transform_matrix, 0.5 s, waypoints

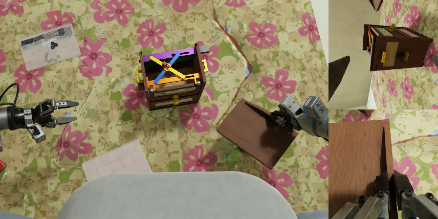R 332 -345 209, 33 38 -87, 75 -67 -1, 8. L 335 263 294, 18 -93 -33, -20 30 -93, 101. Camera 97 6 1200, 26 0 -97, -2 -100 0
right matrix: 0.581 0.746 0.325 0.332 0.641 -0.666 0.381 -0.345 0.501 -0.013 -0.865 0.209; gripper: 0.008
left matrix: -0.963 -0.203 0.178 0.335 -0.234 0.298 -0.925 0.263 0.135 -0.933 -0.335 0.294; gripper: 0.101

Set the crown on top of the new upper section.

right matrix: 0.174 0.982 0.077 0.361 0.778 -0.185 0.600 -0.158 0.603 -0.045 -0.796 0.267; gripper: 0.000
left matrix: -0.963 -0.205 0.178 0.336 -0.234 0.299 -0.925 0.263 0.136 -0.932 -0.335 0.294
